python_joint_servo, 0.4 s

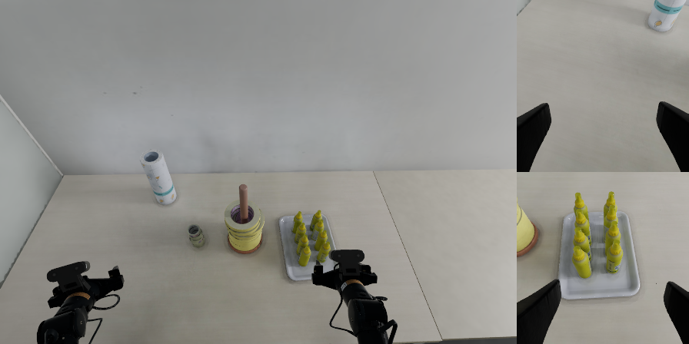R joints -3 37 -27 4 36 -4, 217 -303 204, 76 -5 -65, -4 -100 3, 99. L joints 17 38 -28 0 37 -1, 206 362 201, 71 24 -66, 31 -95 -2, 99. Camera -92 -54 963, 66 -4 -75, -4 -100 2
right.servo_j([-0.047, 0.654, -0.467, 0.061, 0.628, -0.076])
right.gripper.move(0.099)
left.servo_j([0.298, 0.656, -0.484, 0.005, 0.644, -0.019])
left.gripper.move(0.099)

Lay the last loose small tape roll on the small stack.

right.gripper.move(0.100)
left.servo_j([0.304, 0.648, -0.470, 0.005, 0.635, -0.004])
left.gripper.move(0.100)
